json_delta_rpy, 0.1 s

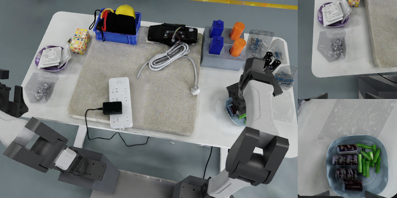R 363 -292 64, 24 -29 -93, -86 -51 -6, 68. L 116 467 173, 56 -1 -83, 1 -100 1, 73. Camera -59 -45 873, 41 10 -91, 23 -97 0

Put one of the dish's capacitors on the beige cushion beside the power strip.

{"right": {"position": {"x": -0.4, "y": -0.5, "z": 0.0}, "grip": 0.92}}
